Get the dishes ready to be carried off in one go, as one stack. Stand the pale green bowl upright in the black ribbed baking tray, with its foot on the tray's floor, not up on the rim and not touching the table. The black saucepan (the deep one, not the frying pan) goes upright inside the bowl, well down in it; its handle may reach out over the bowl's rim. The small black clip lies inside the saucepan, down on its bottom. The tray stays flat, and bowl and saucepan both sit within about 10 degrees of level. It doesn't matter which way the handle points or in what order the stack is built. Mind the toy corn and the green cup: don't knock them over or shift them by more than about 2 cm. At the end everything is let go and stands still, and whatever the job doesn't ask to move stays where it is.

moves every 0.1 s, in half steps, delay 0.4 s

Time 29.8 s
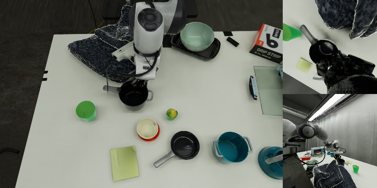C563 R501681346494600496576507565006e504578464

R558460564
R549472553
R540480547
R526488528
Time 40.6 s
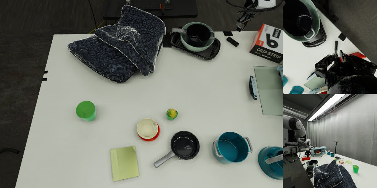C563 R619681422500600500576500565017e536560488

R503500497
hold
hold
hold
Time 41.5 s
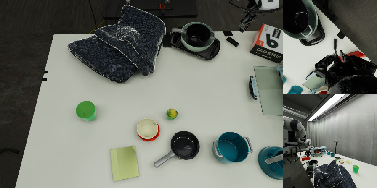C563 R622682422499600500576500565019e538562486

R499536501
R500532500
R501538499
R501532499
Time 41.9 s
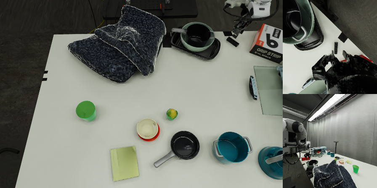C563 R620693424500600501576500565042e539565483

R501516496
R503512497
R504514499
R501518499
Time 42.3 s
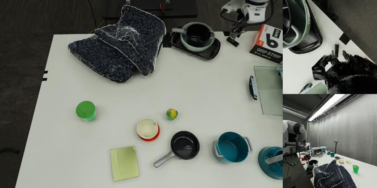C563 R620700424500600500576500565042e540567481

R501516496
R501516496
R504514499
R504508499
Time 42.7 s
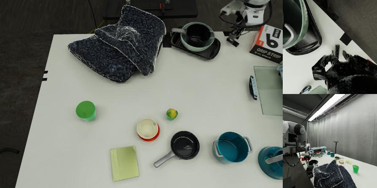C563 R620703424500600500576500565042e541569479

R501502499
hold
hold
hold
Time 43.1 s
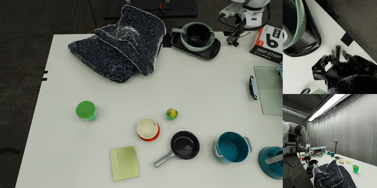C563 R620706424500600500576500565042e542570478

R500500497500500500460
R501500499500500500460
R501500499500500500462
R501500499500500500472
R501500499500500500481
R501500499500500500481
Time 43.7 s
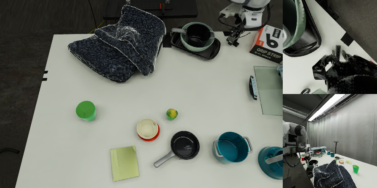C563 R620706424500600500576500565034e542570478

R500502500500500500481
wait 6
R500474500
R500448500
R499410501
R497396506
R485394504
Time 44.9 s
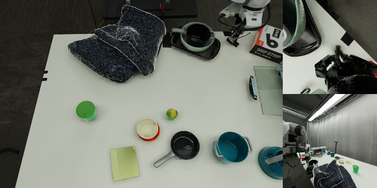C563 R620706424500600500576500565019e542569479

R472396503
R448430502
R435462504
R431486502
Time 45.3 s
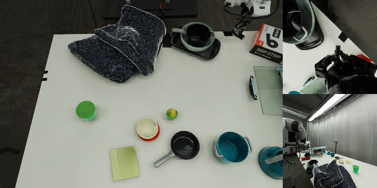C563 R620691423500600499576500564019e539564484

R432490498
R431490500
R429500501
R458500501
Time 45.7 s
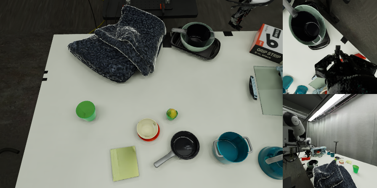C563 R611676423499600500576501564019e532555493

R458498501
R446498501
R421498498
R450498499
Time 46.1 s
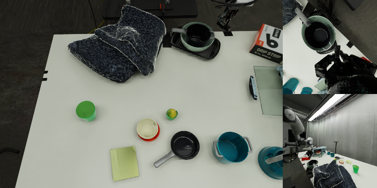C563 R595675422500600500576500564019e527551499

R466498503
R465498502
R452498498
R463498501
